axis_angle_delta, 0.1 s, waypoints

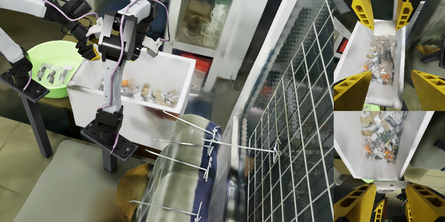R 308 -87 483, -7 23 -97, -89 -46 -4, 55. L 239 17 481, 30 -64 -71, -89 -46 3, 78. Camera -490 -666 1300, 59 28 -76, 54 -83 12

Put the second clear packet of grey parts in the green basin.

right position: -1.3 0.0 0.4; rotation: 0.02 0.98 -0.20 3.4; gripper: 4.9
left position: 0.1 -0.3 1.4; rotation: -0.69 -0.72 -0.02 2.5
